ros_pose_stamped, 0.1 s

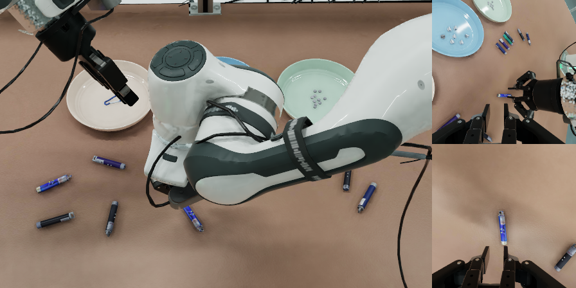R 413 35 74, 2 0 -100, -43 90 -1, 25. L 519 139 212, -27 -58 -77, -67 -46 58, 25. Camera -8 -2 854, 55 -1 -83, -1 -100 1
right_pose: {position: {x: 0.4126, y: 0.0348, z: 0.0740}, orientation: {x: -0.222, y: 0.975, z: -0.004, w: 0.011}}
right_gripper: {position: 0.0253}
left_pose: {position: {x: 0.5186, y: 0.1385, z: 0.2117}, orientation: {x: 0.854, y: -0.393, z: -0.004, w: 0.340}}
left_gripper: {position: 0.0247}

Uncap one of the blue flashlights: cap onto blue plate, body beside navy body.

right_pose: {position: {x: 0.4098, y: 0.0399, z: 0.0668}, orientation: {x: -0.270, y: 0.963, z: 0.000, w: -0.001}}
right_gripper: {position: 0.0258}
left_pose: {position: {x: 0.5188, y: 0.1365, z: 0.2127}, orientation: {x: 0.854, y: -0.393, z: -0.004, w: 0.341}}
left_gripper: {position: 0.0251}
